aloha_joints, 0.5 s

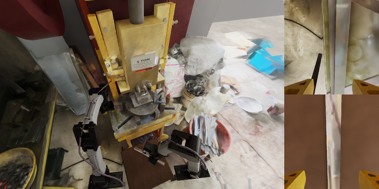R joints 60 109 33 -6 0 2, 126 -50 620, 7 12 -99, 85 -53 -1, 54. L joints -3 117 115 -84 0 -17, 407 253 879, 8 -1 -100, 25 -97 3, 38. Camera -64 29 1603, 64 -4 -77, -9 -100 -3
[-0.057, 2.042, 2.011, -1.458, 0.007, -0.301, 0.41, 1.049, 1.903, 0.578, -0.106, 0.008, 0.040, 0.58]

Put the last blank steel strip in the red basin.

[-0.057, 2.042, 2.011, -1.458, 0.007, -0.301, 0.41, 1.048, 2.064, 0.645, -0.092, 0.010, 0.038, 0.57]
